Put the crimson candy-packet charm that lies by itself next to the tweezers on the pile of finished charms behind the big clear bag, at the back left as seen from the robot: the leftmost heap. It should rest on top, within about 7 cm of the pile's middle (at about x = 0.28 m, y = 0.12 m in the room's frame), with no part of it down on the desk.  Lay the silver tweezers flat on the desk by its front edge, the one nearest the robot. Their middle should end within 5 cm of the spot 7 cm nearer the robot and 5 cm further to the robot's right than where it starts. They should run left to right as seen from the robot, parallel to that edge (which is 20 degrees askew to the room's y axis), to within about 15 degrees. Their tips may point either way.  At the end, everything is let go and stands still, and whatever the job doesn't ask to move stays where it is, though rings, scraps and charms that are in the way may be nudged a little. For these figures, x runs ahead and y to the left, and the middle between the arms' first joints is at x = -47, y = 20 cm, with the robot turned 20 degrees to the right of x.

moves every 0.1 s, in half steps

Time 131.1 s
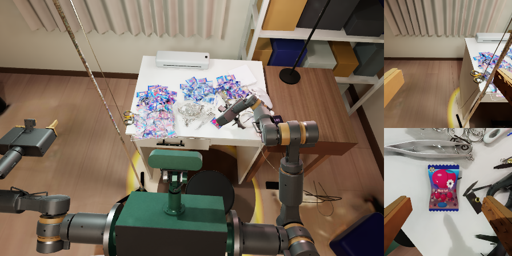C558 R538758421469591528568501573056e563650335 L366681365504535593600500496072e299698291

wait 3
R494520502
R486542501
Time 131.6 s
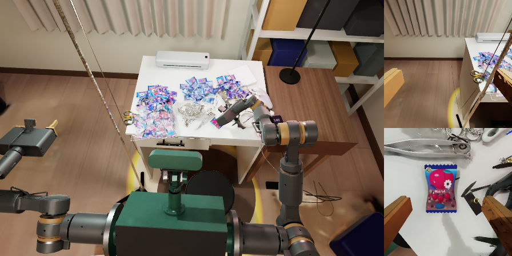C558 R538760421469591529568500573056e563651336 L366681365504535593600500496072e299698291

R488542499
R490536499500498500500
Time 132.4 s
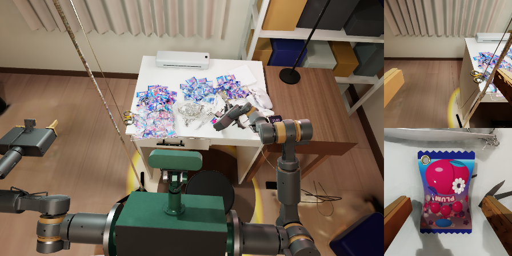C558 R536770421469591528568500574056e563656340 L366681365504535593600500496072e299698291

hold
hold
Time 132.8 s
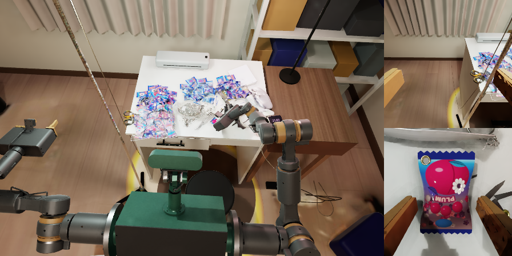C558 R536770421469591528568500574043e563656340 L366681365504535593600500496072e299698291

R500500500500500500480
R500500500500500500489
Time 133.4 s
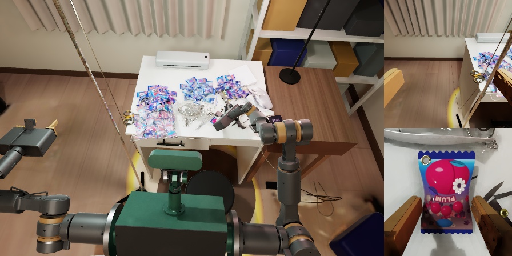C558 R535768421468591528568501574039e563655339 L366681365504535593600500496072e299698291

R496450506
R496456504
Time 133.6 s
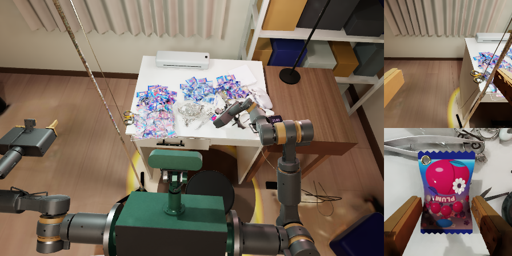C558 R535763421468591528568501574039e562653338 L366681365504535593600500496072e299698291

R498474502
R500492502
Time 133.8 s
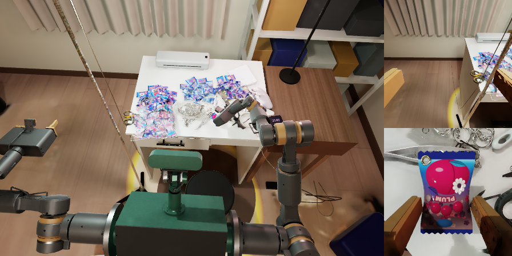C558 R535760422468591529568500574039e561652336 L366681365504535593600500496072e299698291

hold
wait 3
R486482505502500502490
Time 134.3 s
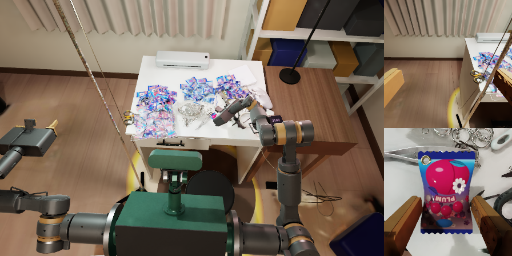C558 R534760422468590529568500574039e561652336 L366681365504535593600500496072e299698291

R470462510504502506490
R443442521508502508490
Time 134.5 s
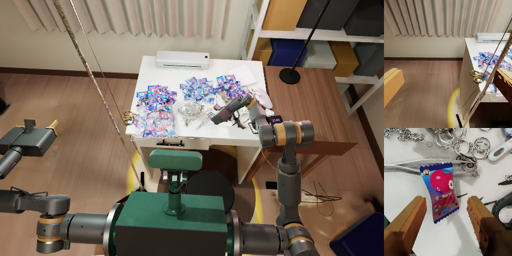C558 R530755424467589531568500573031e559651335 L366681365504535593600500496072e299698291

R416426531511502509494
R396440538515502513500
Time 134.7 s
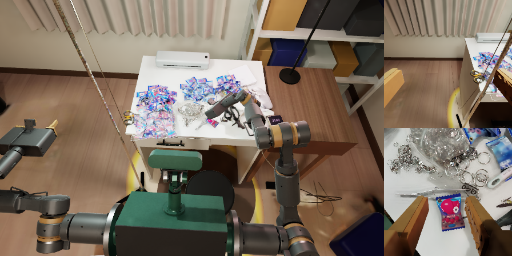C558 R521747427463586535569500572028e556651333 L366681365504535593600500496072e299698291

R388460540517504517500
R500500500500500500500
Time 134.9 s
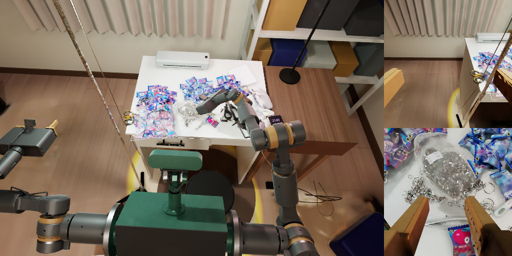C558 R512745429460583538570500572028e554651333 L366681365504535593600500496072e299698291

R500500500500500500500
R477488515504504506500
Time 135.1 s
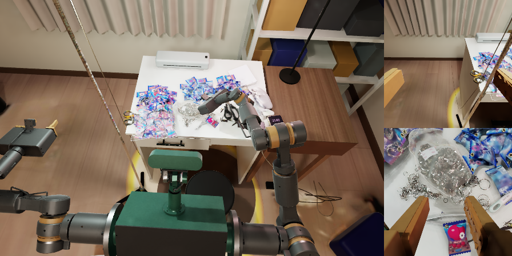C558 R512744431460582540570500571028e554651333 L366681365504535593600500496072e299698291

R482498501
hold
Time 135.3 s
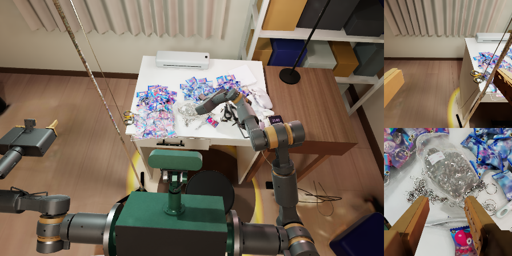C558 R511744430459582539570501572028e554652333 L366681365504535593600500496072e299698291

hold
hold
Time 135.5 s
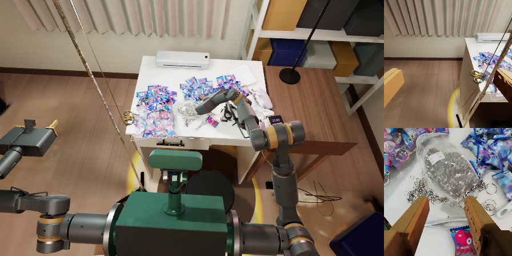C558 R511744430459582539570501572028e554652333 L366681365504535593600500496072e299698291

R514508495500496500527
R527516489502494500527
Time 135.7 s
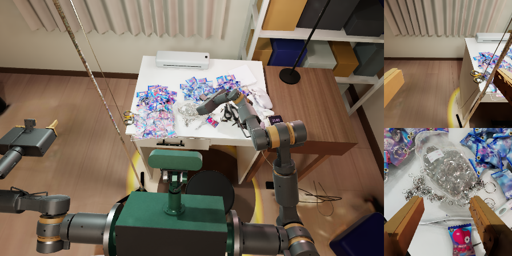C558 R513745430459582539569500573042e556651333 L366681365504535593600500496072e299698291

R549530479500490502518
R563540471500484504507
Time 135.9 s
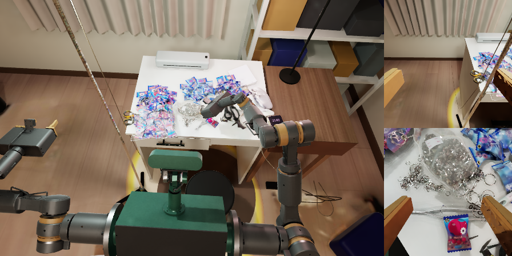C558 R519748427456582538565499576054e563650335 L366681365504535593600500496072e299698291

R567540472500486504500
R563538473498486502500
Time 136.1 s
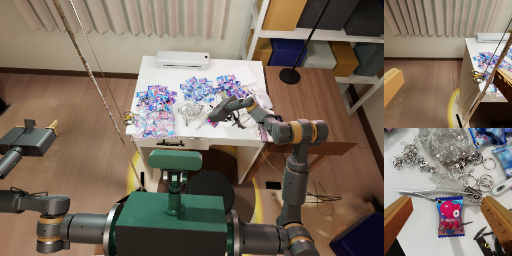C558 R526753425453581535560500580054e572650337 L366681365504535593600500496072e299698291

R547528481500490502500
R533520486500494502500
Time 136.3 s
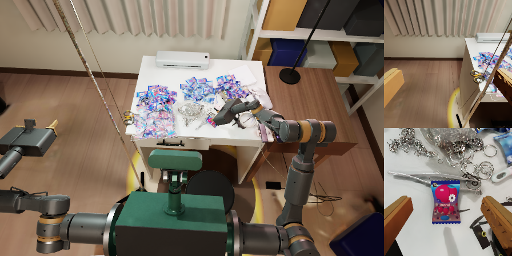C558 R530755423452581534557500582054e578650338 L366681365504535593600500496072e299698291

R516510491
R504502498
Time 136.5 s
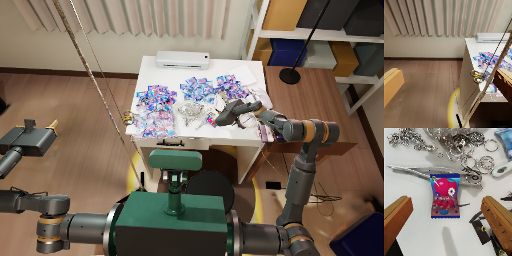C558 R532756422451581533557500582054e580650338 L366681365504535593600500496072e299698291

hold
hold
R494520502
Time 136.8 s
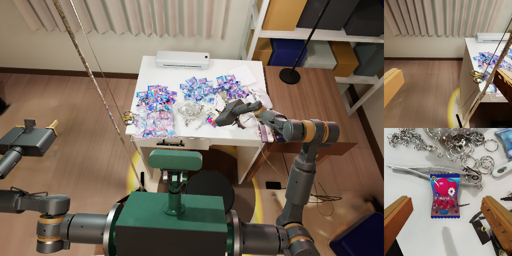C558 R532757422451581533557500582054e580651339 L366681365504535593600500496072e299698291

R488538505500498500500
R486542505
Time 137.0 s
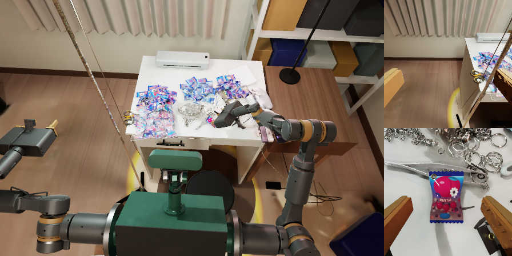C558 R530761423451581533556500583054e580653341 L366681365504535593600500496072e299698291

R486542505500498500500
R490532503
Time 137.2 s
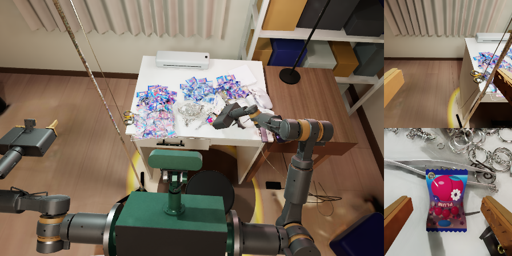C558 R529765423451581532556500583054e580656343 L366681365504535593600500496072e299698291

R496520500
R498516500
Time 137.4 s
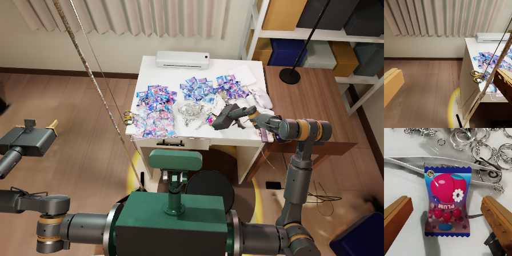C558 R529767423451581532555500583054e580658344 L366681365504535593600500496072e299698291

R498518500
R498518500
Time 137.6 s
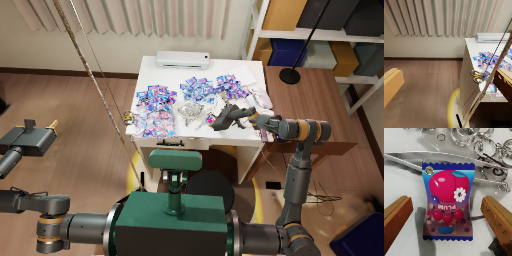C558 R528769423451581532555500583054e581659345 L366681365504535593600500496072e299698291

R498516500
R500508500
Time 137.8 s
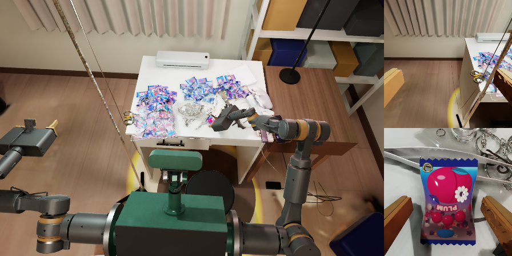C558 R528770423451581532555500583054e581660345 L366681365504535593600500496072e299698291

hold
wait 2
R496502502
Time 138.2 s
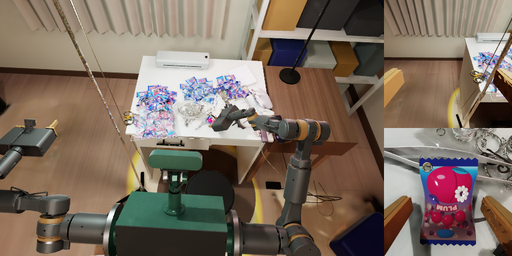C558 R528770423451581532555500583054e581660345 L366681365504535593600500496072e299698291

R492504506
R494504504
